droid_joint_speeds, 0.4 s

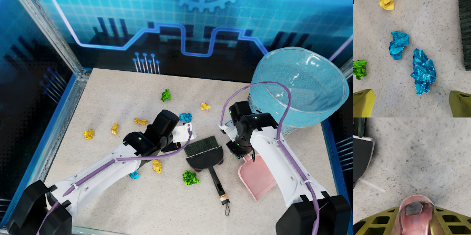R joints 17 127 106 -69 11 -24, 419 -212 65, 5 -18 -98, 65 -74 17, 25. L joints -32 114 83 -19 -6 43, 451 47 97, 58 -24 -78, -80 -36 -48, 71. Camera 174 -8 763, 45 7 -89, 13 -99 -1

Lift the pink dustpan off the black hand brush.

[0.00, -0.01, -0.02, 0.02, 0.00, 0.01, 1.00, 0.00, 0.00, -0.01, 0.01, 0.00, 0.01, 0.25]
